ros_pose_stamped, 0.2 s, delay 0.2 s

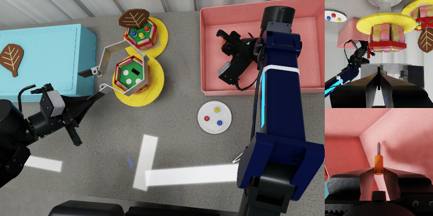R 589 -250 48, 35 51 -79, -34 -71 -61, 15. L 411 76 213, 53 -77 -36, 82 57 0, 4. Camera 322 -210 726, 13 21 -97, 3 -98 -21
right_pose: {position: {x: 0.5894, y: -0.2502, z: 0.0482}, orientation: {x: -0.919, y: 0.222, z: -0.117, w: 0.305}}
right_gripper: {position: 0.0154}
left_pose: {position: {x: 0.4111, y: 0.0761, z: 0.2130}, orientation: {x: 0.385, y: 0.730, z: -0.262, w: 0.501}}
left_gripper: {position: 0.0039}

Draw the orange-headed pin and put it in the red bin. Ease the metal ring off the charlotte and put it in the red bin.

right_pose: {position: {x: 0.5894, y: -0.2505, z: 0.0483}, orientation: {x: -0.918, y: 0.222, z: -0.117, w: 0.306}}
right_gripper: {position: 0.0343}
left_pose: {position: {x: 0.4118, y: 0.0761, z: 0.2127}, orientation: {x: 0.385, y: 0.731, z: -0.261, w: 0.499}}
left_gripper: {position: 0.0000}
